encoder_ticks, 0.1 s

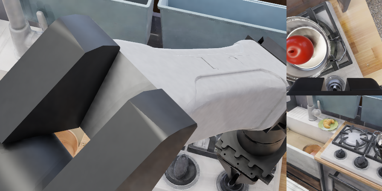R joints -36 104 69 -41 -3 -10, 274 -193 29, 22 -9 -97, -42 -91 -1, 6. Camera 5 -132 595, 54 15 -83, 28 -96 0
1644,3235,2835,1578,2009,1932,6

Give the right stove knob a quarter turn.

1646,3232,2830,1581,2056,2105,0
